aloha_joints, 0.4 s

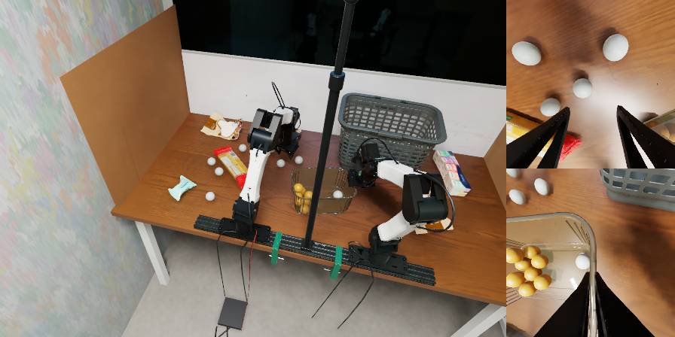R joints 20 71 41 -28 -5 7, 282 -136 122, 47 25 -85, 27 -95 -13, 7. L joints -12 120 95 -58 0 11, 424 167 93, 14 -1 -99, -38 -93 -4, 60. Camera -691 41 1022, 71 18 -68, 25 -97 0
[-0.213, 2.088, 1.660, -1.017, 0.000, 0.196, 0.61, 0.346, 1.231, 0.716, -0.497, -0.082, 0.122, 0.07]

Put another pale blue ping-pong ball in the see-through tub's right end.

[-0.191, 2.101, 1.635, -0.995, 0.002, 0.225, 0.61, 0.346, 1.239, 0.719, -0.510, -0.081, 0.119, 0.00]
